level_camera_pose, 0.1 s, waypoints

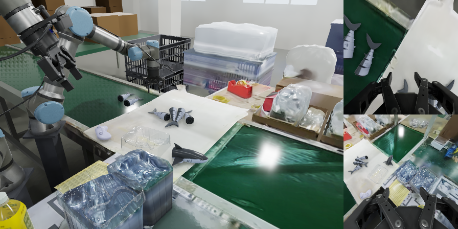R -274 243 638, 48 88 4, 8 0 -100, 88. L -112 592 1421, 1 100 1, 100 -1 -8, 67. Camera 681, 0 47 88, 100 0 0
R431561410548588504508500400088 L472648605501600501600499492067

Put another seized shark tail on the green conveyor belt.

L505650578501600500600499501067
